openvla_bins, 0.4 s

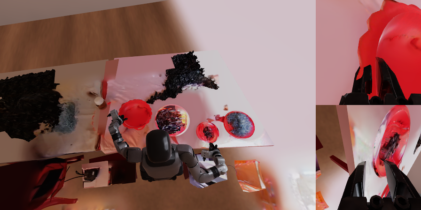R 374 289 1184, -2 -34 94, -3 -94 -34, 26. L -276 87 1298, 14 -34 93, 90 -36 -26, 6. Camera 1223, -2 -47 -88

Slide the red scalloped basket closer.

131 128 127 128 123 120 82 128 129 128 128 127 129 113
